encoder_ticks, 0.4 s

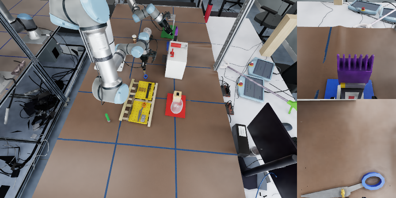R joints 22 -62 108 -94 104 -280, 325 -139 66, 0 -1 -100, -11 -99 1, 22. L joints -32 -104 -108 -117 -69 -68, 557 287 157, 71 0 -70, 1 -100 2, 59. Camera 422 -1125 1014, -3 57 -82, 100 8 1
2299,1339,3280,983,3234,-1133,22,1680,861,821,719,1258,1276,59

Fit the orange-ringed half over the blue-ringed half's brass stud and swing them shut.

2393,1136,3387,1058,3299,-766,23,1680,861,821,719,1258,1276,59
